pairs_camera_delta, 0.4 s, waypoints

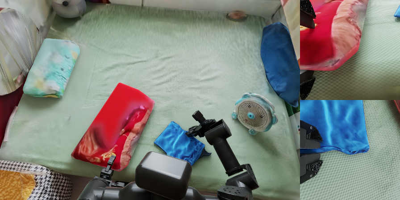R 261 217 1355, -46 24 86, 65 -57 51, 10. L -227 390 1271, 18 -33 92, -20 91 37, 74. Camera 1344, 2 -44 -90

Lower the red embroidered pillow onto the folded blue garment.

R: position x=+0 y=+5 z=-1 rotation rx=-0.6 ry=+0.0 rz=+0.1 grip=-10 | L: position x=-2 y=-1 z=-4 rotation rx=+0.0 ry=+0.1 rz=+0.0 grip=-41
